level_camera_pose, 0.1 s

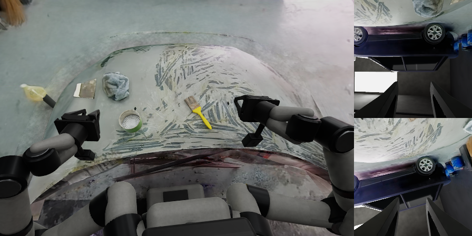R 212 479 290, -26 64 73, -96 -26 -11, 32. L -248 498 252, 3 50 87, -100 0 3, 39. Base. Camera 1797, 2 90 43, 100 -3 0
R553620322474564573404474489032 L438625313503550587400500503039 B500500500

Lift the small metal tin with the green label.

R548626326468565569405478476032 L437634317506556583400499508040
